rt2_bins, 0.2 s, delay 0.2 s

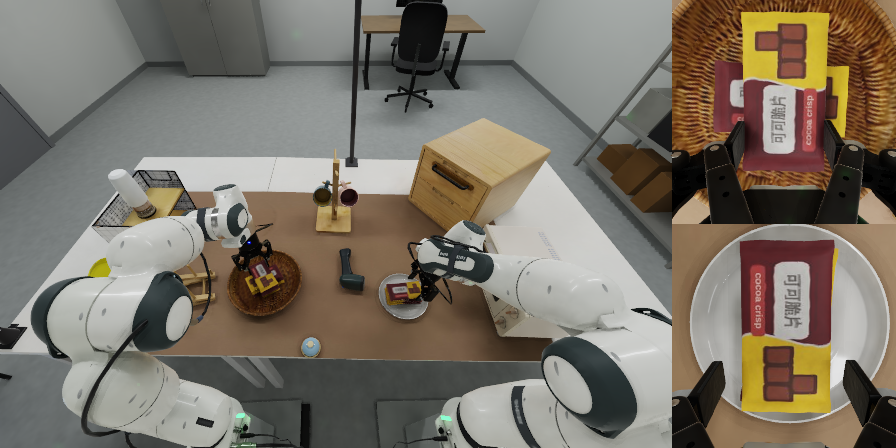R 389 -258 47, -8 31 -95, 99 12 -4, 87. L 455 318 81, -27 -14 -95, -57 82 4, 66. Camera -81 17 964, 65 1 -76, 1 -100 -1

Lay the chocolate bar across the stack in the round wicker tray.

0 128 128 128 128 128 128 1 128 128 128 128 128 127 179
